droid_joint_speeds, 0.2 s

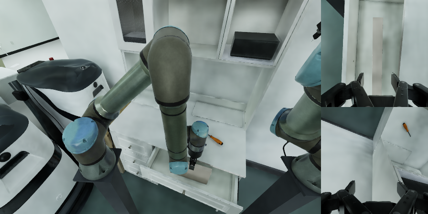R joints 46 -126 111 -96 -70 -41, 380 -500 670, 48 2 -88, -3 100 1, 88. L joints 1 -42 126 -174 -91 17, 139 -3 54, 0 1 -100, 96 -27 0, 61. Camera -313 119 870, 76 8 -65, 8 -100 -4

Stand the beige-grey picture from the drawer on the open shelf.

[0.00, 0.00, 0.00, 0.00, 0.00, 0.00, 0.00, 0.00, 0.33, -0.11, -0.22, 0.00, 0.00, 0.40]
